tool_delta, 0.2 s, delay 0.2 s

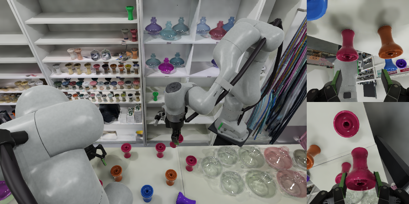R 132 760 589, 13 99 -2, 31 -2 95, 55. L -271 788 421, 43 76 -48, 77 -3 64, 80. Camera 1136, 0 65 76, 100 0 0

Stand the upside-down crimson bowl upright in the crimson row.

R520494542499475488460 L503469524509515507501
